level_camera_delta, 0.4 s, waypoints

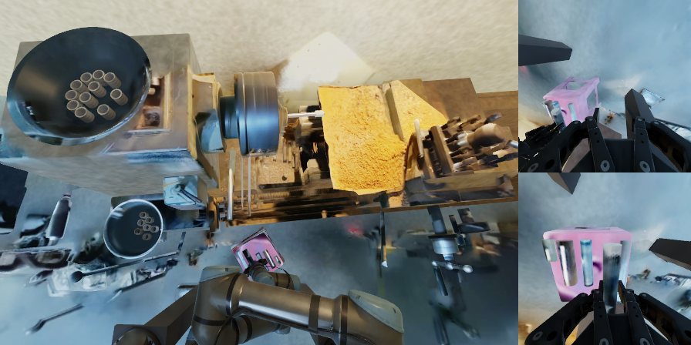R -52 1305 -144, -21 97 11, -84 -12 -53, 30. L -176 1224 -442, 2 95 31, -85 18 -49, 54. Camera 1646, -1 96 27, 100 1 0

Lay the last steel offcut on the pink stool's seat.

R502524500500500500470 L500500500500500500499
